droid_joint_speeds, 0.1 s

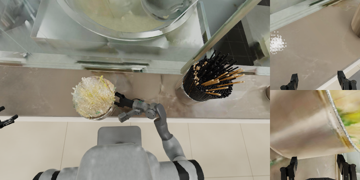R joints -6 20 -20 -118 -41 -17 49, 356 25 63, 40 83 -40, 57 12 82, 72. L joints 74 49 -84 -98 -47 22 -73, 268 522 191, 69 -44 -58, -53 -85 1, 72. Camera 151 -1 875, 30 -12 -94, -5 -99 11

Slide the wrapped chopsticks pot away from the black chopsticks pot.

[-0.01, 0.02, 0.02, 0.00, 0.01, -0.01, 0.00, 0.00, 0.00, 0.00, 0.00, 0.00, 0.00, 0.00, 0.00, 0.00]
